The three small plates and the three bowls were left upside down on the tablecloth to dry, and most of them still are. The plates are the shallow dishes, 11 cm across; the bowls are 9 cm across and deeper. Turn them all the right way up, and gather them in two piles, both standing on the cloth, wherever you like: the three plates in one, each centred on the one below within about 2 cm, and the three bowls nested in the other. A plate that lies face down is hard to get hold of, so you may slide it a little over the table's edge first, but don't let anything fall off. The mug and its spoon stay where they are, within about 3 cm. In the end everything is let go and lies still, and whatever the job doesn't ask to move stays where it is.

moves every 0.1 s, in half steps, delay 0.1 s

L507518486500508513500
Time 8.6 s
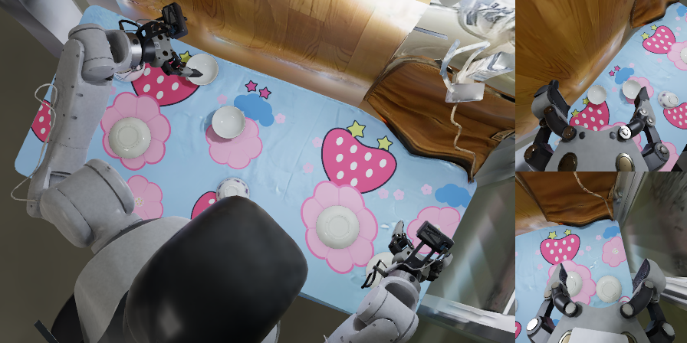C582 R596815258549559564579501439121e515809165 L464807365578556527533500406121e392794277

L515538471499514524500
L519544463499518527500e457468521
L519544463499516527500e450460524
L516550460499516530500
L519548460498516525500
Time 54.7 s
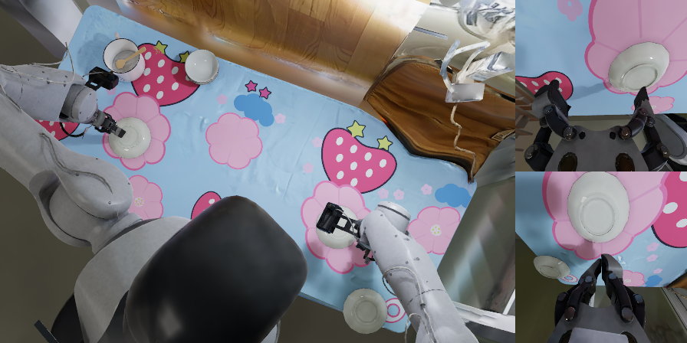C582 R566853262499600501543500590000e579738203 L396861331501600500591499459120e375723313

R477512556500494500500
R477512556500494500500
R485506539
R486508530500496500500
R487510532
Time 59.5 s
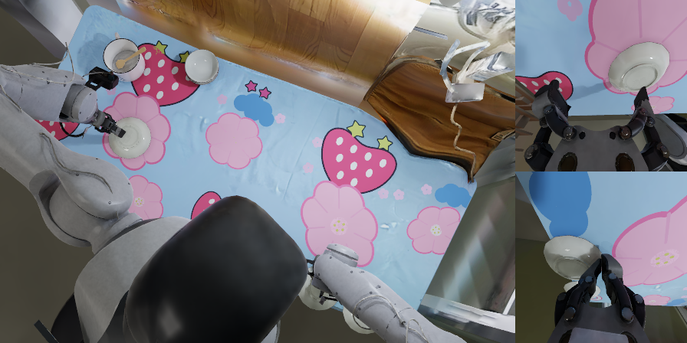C582 R543867239499600501536500593000e581747196 L396861331501600500591499459120e375723313

R505450503
R504428505e510466463
R504450505e508480469
R503482503
hold
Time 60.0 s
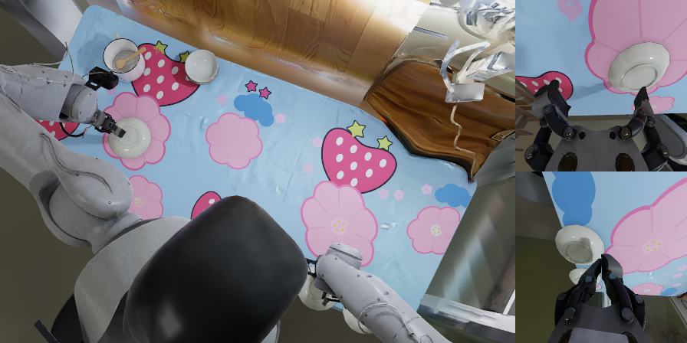C582 R543856239500600501536500593000e582742191 L396861331501600500591499459120e375723313

hold
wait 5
R505494488515500496540
R511486473529498491540
R510492447530498493540
R511500438530500493520
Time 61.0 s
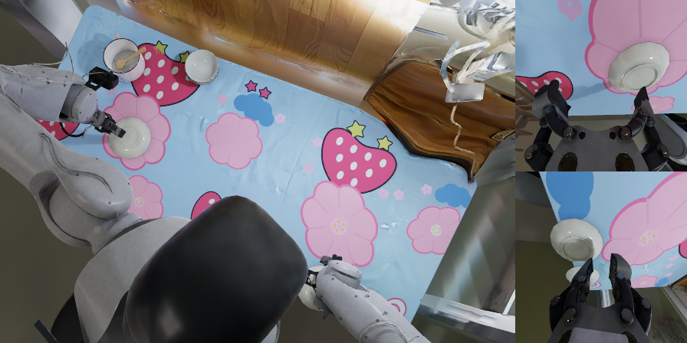C582 R546854235506598518533481592042e583742179 L396861331501600500591499459120e375723313

R512506434526502494508
R514510433522502495500
R517512436522502495500e472508387
R515514435522502495500e461508386
R517516433520502496500
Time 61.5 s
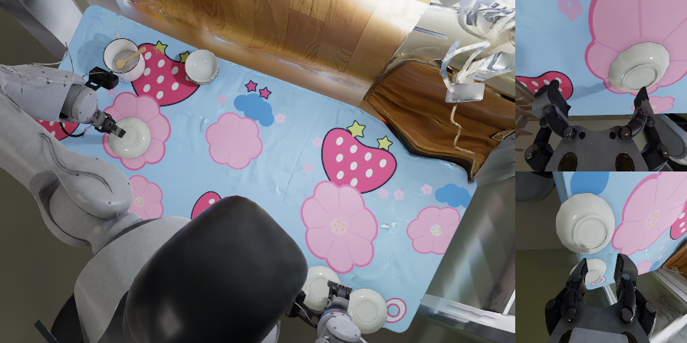C582 R550855221512590542529457585049e578742152 L396861331501600500591499459120e375723313

R520518433517502496500
R525518437518504493500
R524518438520504493500
R526520438520502493500e382524377
R530520440522504492500e394522403
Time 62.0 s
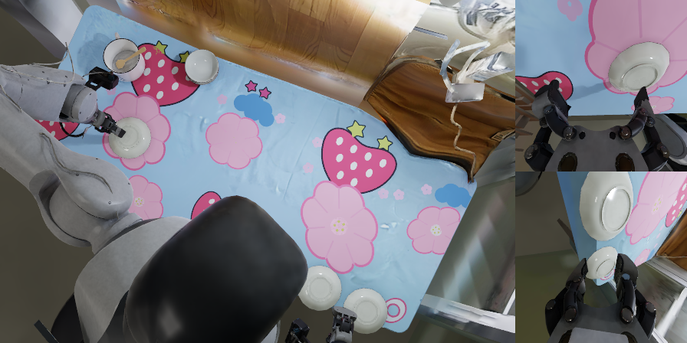C582 R554858208516580557526441576049e566743132 L396861331501600500591499459120e375723313

R526522441521496490500e400524409
R528518453529498491500e402536415
R522514471525498492500e415534431
R515524456512500495500e410534434
R516514457516502494500e407532437
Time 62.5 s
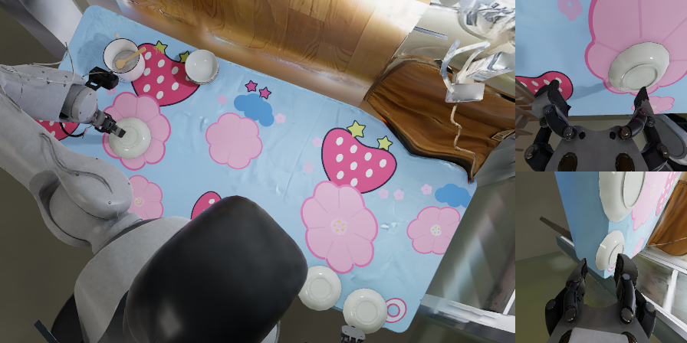C582 R559861200518565574519424562050e556748123 L396861331501600500591499459120e375723313

R520518449509508495500
R512512477512502495500
R517508489518498493500
R517512483518500493500
R514508488512502495500
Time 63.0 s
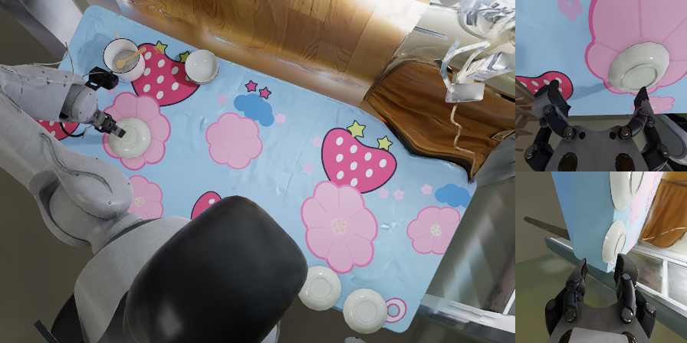C582 R563864193522555581516416553050e543754116 L396861331501600500591499459120e375723313

R512506498
R509504508504500499500
R509504508
R509504508503500497500
R508504506
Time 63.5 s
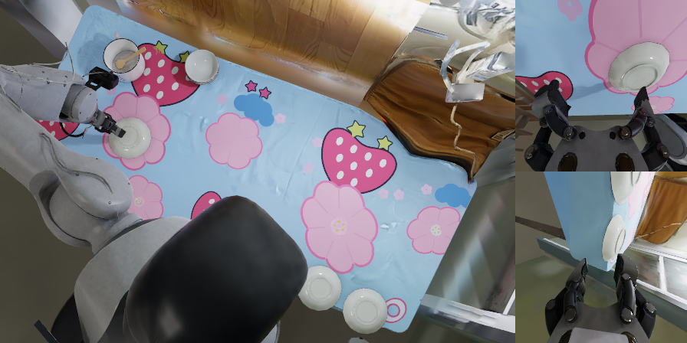C582 R566865194523550583514413548050e539759115 L396861331501600500591499459120e375723313

R501502502
R499502498
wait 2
R502502512
R508502525
R507496523
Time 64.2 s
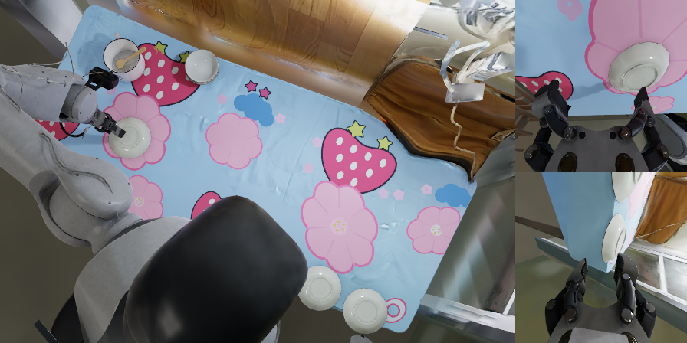C582 R566866195524550583514413548050e538761115 L396861331501600500591499459120e375723313

R505496522
R504500520
R504498523
R502498514
R502500512
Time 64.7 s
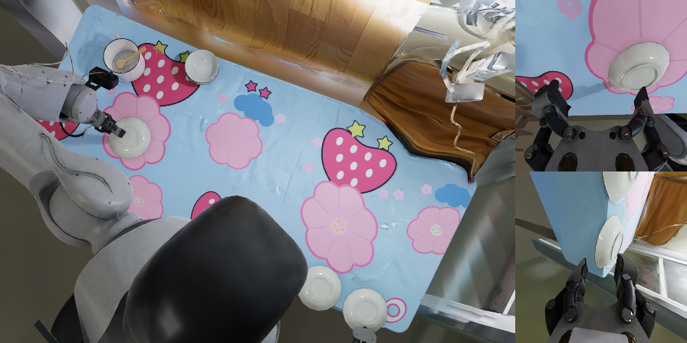C582 R568866200524550583514413548050e538763116 L396861331501600500591499459120e375723313

R502504512
R502506514
R503508513
R503506510
R502504506
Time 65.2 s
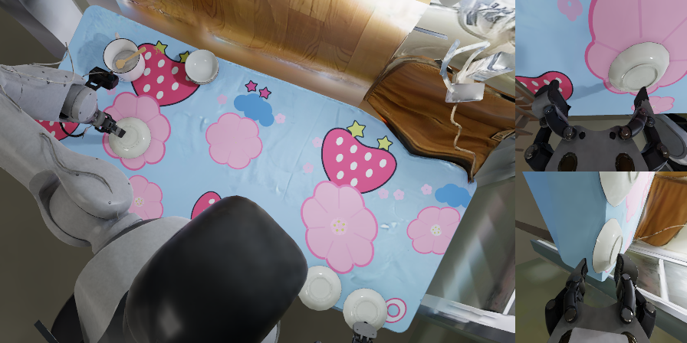C582 R569867203524550584514413547050e537765117 L396861331501600500591499459120e375723313

hold
hold
hold
hold
R500500500500500500460
R500500500500500500460
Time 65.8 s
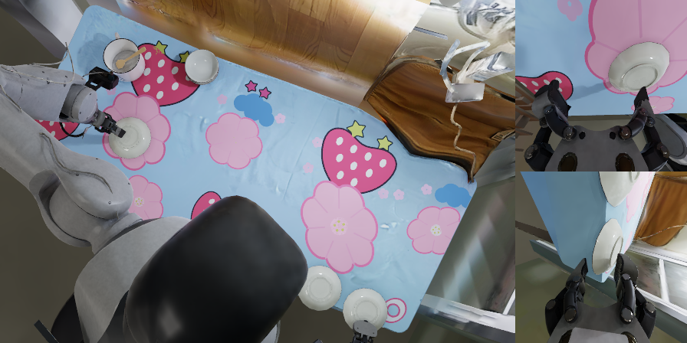C582 R569867204524549584514413547043e537766117 L396861331501600500591499459120e375723313

R500500500500500500463
R497504497498500501466
R499504498498500501466
R499504498498500501466
R499488496
R499474496
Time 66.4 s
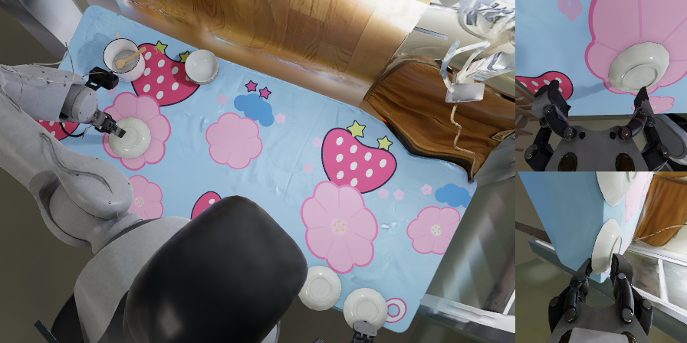C582 R569866204524549584514413547034e538764117 L396861331501600500591499459120e375723313

R501444504
R503422513500498500469
R502418530500496500473
R501428541498496501479e555432519
R500438552500494503486e513462502
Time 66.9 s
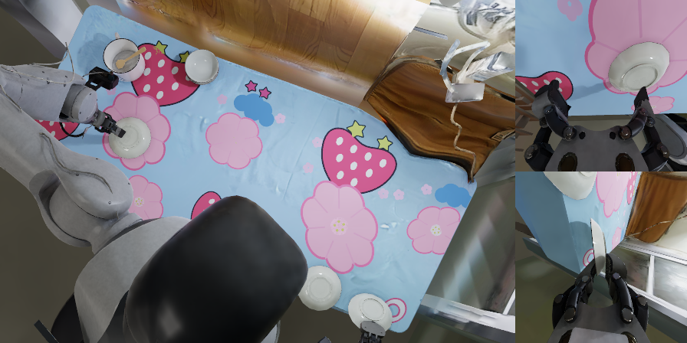C582 R572850208525549584514413547011e549750118 L396861331501600500591499459120e375723313

R504444554500498503492
R512440561503500500495
R517432570504500499495
R512456545504500499495
R505476522
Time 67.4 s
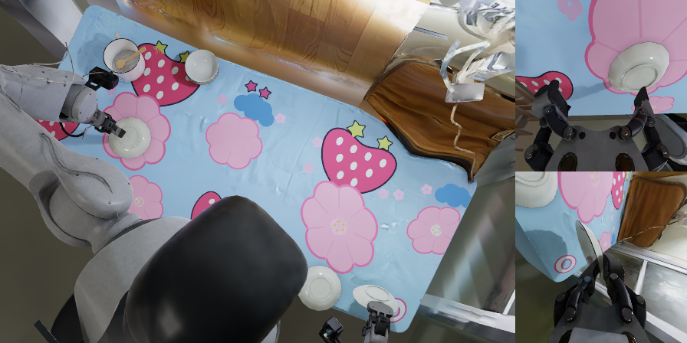C582 R574838221523551583514414549005e549746117 L396861331501600500591499459120e375723313

R500494506
R500494506
R501494504
R501494504
R501496504
hold
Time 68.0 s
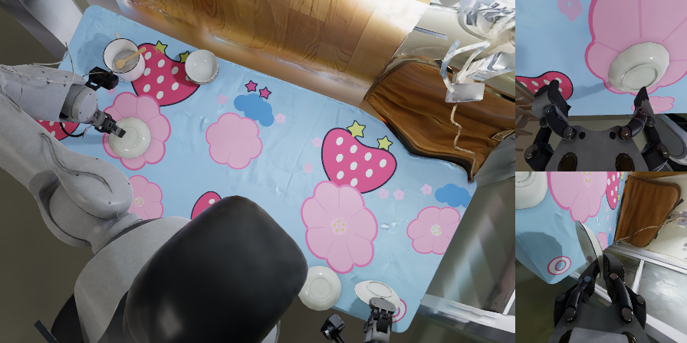C582 R574836222523550584514413548005e549746117 L396861331501600500591499459120e375723313

hold
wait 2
R500500500511524541495
R500500500522548578495
R498498501525552589495
R499498498525552589495
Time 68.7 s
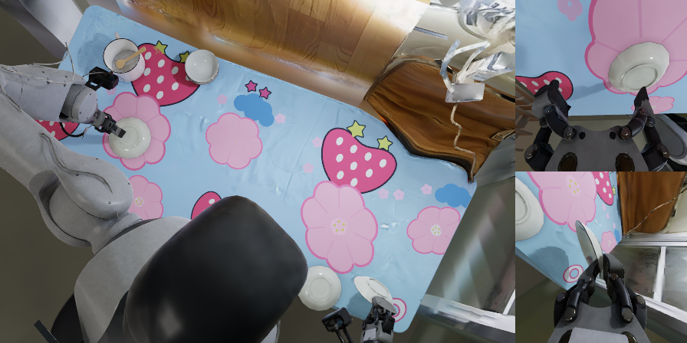C582 R574836223523550584555423531005e548747117 L396861331501600500591499459120e375723313

R502496499525554589495e499498498
R501496502527554590495e501498502
R498508525510534565495
R503510547497516539495
R502506564496508529495
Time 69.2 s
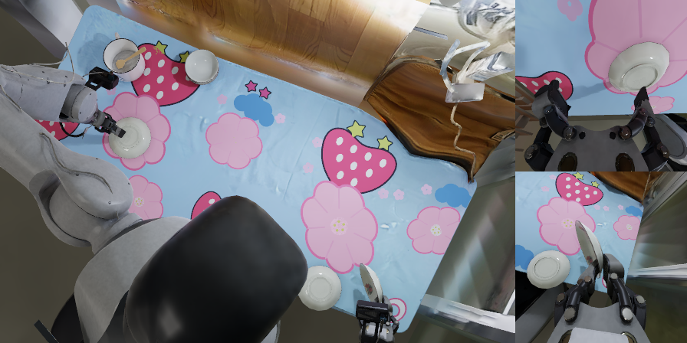C582 R575838226522555581597483485005e553746121 L396861331501600500591499459120e375723313

R500508565495506528495
R498512562494504526495
R501512562494504526495
R499516561494504526495
R499516561495504525495
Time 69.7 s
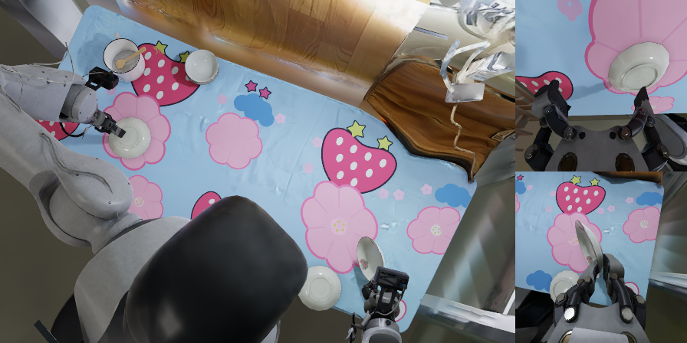C582 R576840240514562577597506476005e572740140 L396861331501600500591499459120e375723313

R499516561495504525495
R501516560495506525495
R504516560495508525495e521514556
R504516560496508527495e516518552
R504516560495508528495
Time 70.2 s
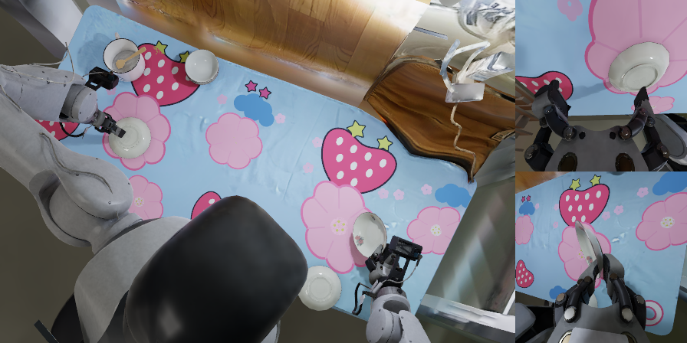C582 R577844256503569573589531467005e580741158 L396861331501600500591499459120e375723313

R504518560494508526495
R505518561496508527495
R504518560495508528495
R505520559493510529495
R505518561495510531495
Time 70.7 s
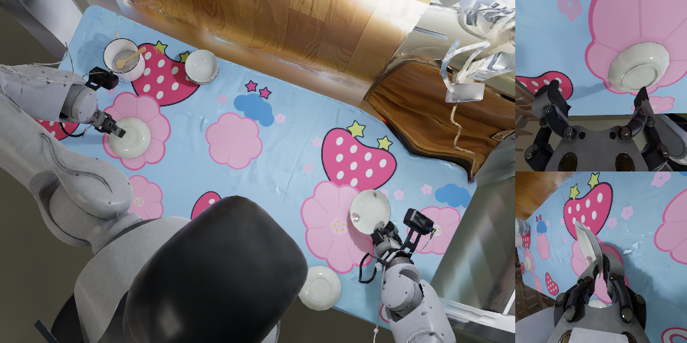C582 R577849269491572569576550458005e583745171 L396861331501600500591499459120e375723313

R505522559496510532495e496540551
R506522553495510531495e492542546
R504516533497508518495
R503512529499506517495
R501514528497508524495
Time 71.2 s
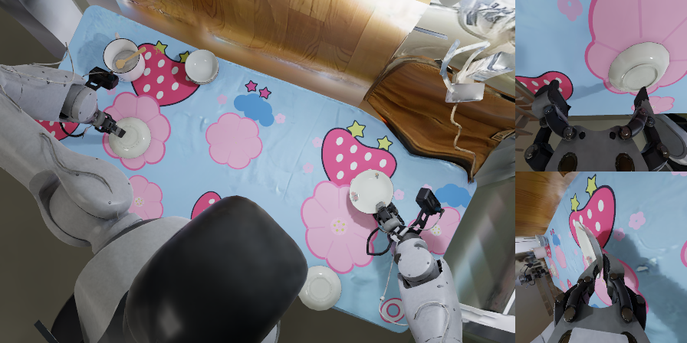C582 R578853281477571567556566450005e582753183 L396861331501600500591499459120e375723313

R505510522497506515495
R503510519497506515495
R503512519497508518495
R503512519497506518495
R500508513498504513495
